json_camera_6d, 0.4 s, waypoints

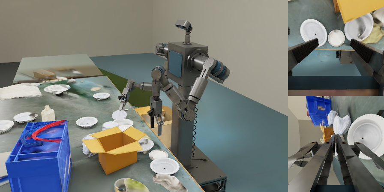R -178 102 1962, -18 64 -75, 5 77 64, 2. L 71 215 1540, 1 94 34, -37 -32 87, 92. Camera 908, 0 -94 -34
{"right": {"position": [-0.178, 0.102, 1.962], "rotation": [-0.983, -0.082, 0.167, 0.045, 0.766, 0.641], "gripper": 0.002}, "left": {"position": [0.071, 0.215, 1.540], "rotation": [-0.929, 0.136, -0.345, -0.370, -0.316, 0.873], "gripper": 0.092}}

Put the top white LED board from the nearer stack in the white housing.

{"right": {"position": [-0.163, 0.100, 2.003], "rotation": [-0.981, -0.069, 0.182, 0.080, 0.711, 0.699], "gripper": 0.000}, "left": {"position": [0.071, 0.216, 1.540], "rotation": [-0.929, 0.136, -0.344, -0.370, -0.317, 0.873], "gripper": 0.092}}
